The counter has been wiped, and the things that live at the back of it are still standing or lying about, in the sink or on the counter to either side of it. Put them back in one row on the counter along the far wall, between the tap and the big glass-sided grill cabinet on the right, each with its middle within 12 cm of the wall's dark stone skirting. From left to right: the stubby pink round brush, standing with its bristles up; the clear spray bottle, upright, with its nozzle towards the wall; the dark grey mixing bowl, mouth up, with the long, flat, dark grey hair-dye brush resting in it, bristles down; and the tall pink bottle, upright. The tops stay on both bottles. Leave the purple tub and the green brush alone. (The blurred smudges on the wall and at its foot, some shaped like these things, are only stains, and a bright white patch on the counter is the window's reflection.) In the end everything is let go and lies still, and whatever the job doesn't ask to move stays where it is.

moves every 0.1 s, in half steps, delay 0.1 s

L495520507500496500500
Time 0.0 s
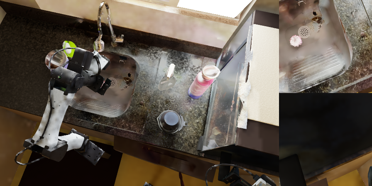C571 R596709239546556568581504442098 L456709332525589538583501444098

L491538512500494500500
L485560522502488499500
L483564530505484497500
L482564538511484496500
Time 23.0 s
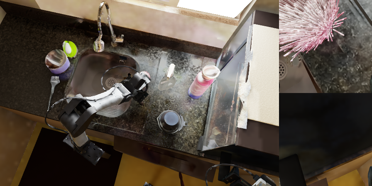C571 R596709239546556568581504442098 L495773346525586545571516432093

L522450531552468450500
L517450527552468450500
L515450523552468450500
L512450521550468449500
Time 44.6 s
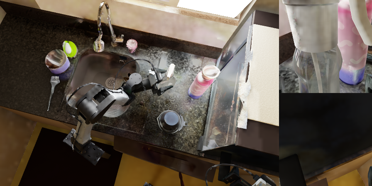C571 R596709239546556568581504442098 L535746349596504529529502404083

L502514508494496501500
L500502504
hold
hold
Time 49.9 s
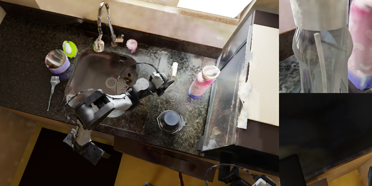C571 R596709239546556568581504442098 L538745349585512551551500414032

L476460523500436488490
L473462522500436488490
L474462524500436488490
L475460525502436487490
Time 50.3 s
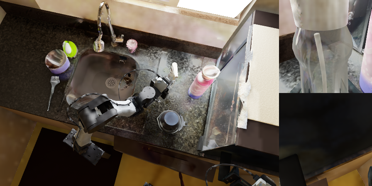C571 R596709239546556568581504442098 L537745349571511569569501428032

L478466526500436488490
L477482524499436489490
L477498520496438493490
L476506518495438496490
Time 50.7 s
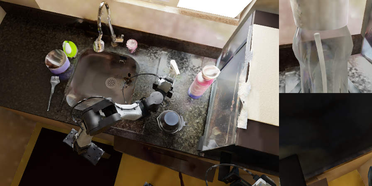C571 R596709239546556568581504442098 L536740351548505588588499452032

L475518516496448497490
L477528513496460500490
L478534510497470502490
L483530507497478502490
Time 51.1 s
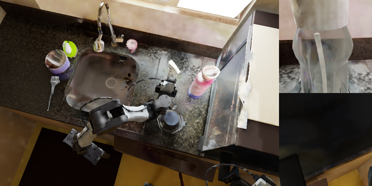C571 R596709239546556568581504442098 L535743352528505596596498473032

L491518505498484501490
L497510502499490498490
L499508503499492498490
L499510503499494498490
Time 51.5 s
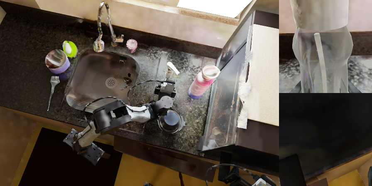C571 R596709239546556568581504442098 L533747353521507598598501479032

L501512502
L503508501
L502500499
L502496499
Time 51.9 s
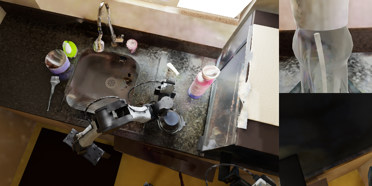C571 R596709239546556568581504442098 L533750353520507598598502480032

L502496499
L501496502
L501496502
hold
hold
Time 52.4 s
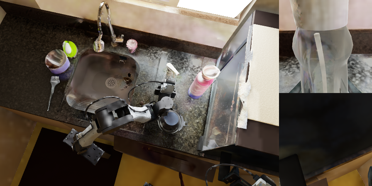C571 R596709239546556568581504442098 L533749353519506598598500481032

hold
L500504500
L500504500
hold
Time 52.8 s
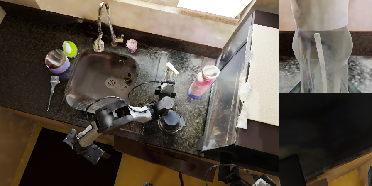C571 R596709239546556568581504442098 L533749353519506598598499481032

hold
hold
hold
hold
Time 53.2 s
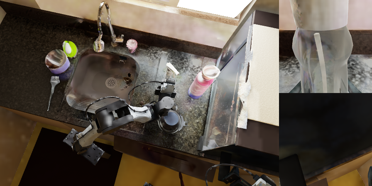C571 R596709239546556568581504442098 L533749353519507598598500481032

hold
L500504500500500504490
L500510500502500508490
L500510500502500508490
L500506500502500508490
L497504499
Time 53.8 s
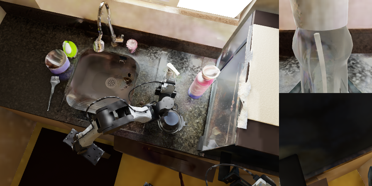C571 R596709239546556568581504442098 L533750353519507598598501481032

L497504499
L497504499
L497504499
L497504499
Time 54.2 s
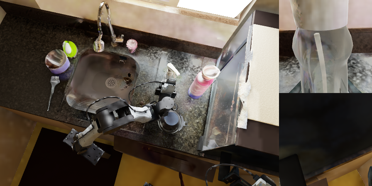C571 R596709239546556568581504442098 L533750353519507598598503481032

L497504499
L497504499
L497504499
L497504499
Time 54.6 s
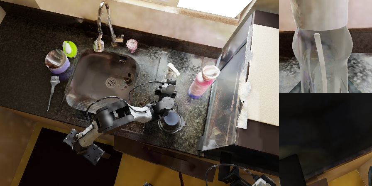C571 R596709239546556568581504442098 L533750353519506598598504481032

L497504499
L497504499
L499504498
L499504498
L500504500
hold
hold
hold
hold
L500504500
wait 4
L500504500498500501540
L500504500498500501540
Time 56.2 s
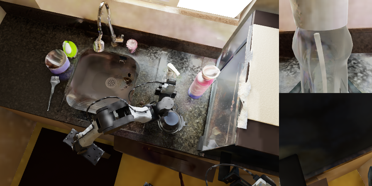C571 R596709239546556568581504442098 L533750353518506598598504481039

L500502500498502501534
L500502500498500501510
L500502500498500501505
hold
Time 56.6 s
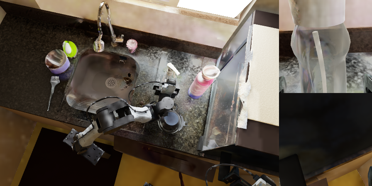C571 R596709239546556568581504442098 L533750353518507598598504481079

hold
hold
L498494488
L495492475
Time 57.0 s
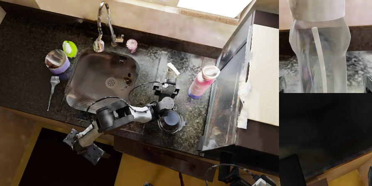C571 R596709239546556568581504442098 L533751353518507598598505481080

L490486449
L485474428502500495500
L485460440503498489500
L477442442503508485500
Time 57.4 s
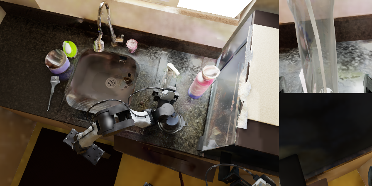C571 R596709239546556568581504442098 L532755346520510598597509479080

L467436445502520483500
L464438472502534483500
L478436501503546480500
L497442523504556482500
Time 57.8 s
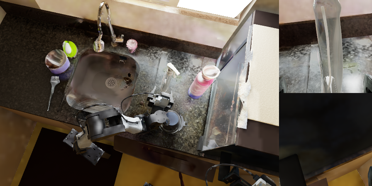C571 R596709239546556568581504442098 L526750336530511595595506469080

L499450535506558485500
L506450527508562486500
L514448513511568487500
L520446498513570486500
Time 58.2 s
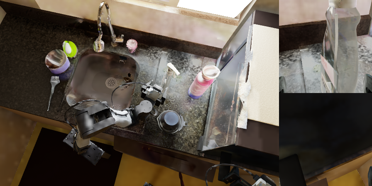C571 R596709239546556568581504442098 L522749343551512585586501449080

L521444493513572486500
L521444484513572486500
L519444480514572488500
L515444478515572487500
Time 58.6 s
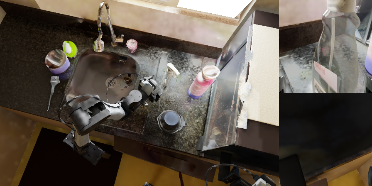C571 R596709239546556568581504442098 L522749346573512567568497426080

L511444478515572487500
L507442484515572487500
L508442489517572486500
L503448494516572488500
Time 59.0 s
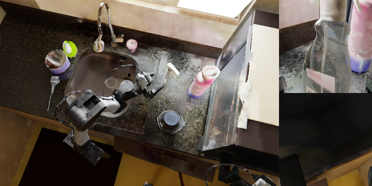C571 R596709239546556568581504442098 L522745347590508543544494410080

L497464495514572492500
L490470494513568495505
L489474492511560496505
L490480490510552497500
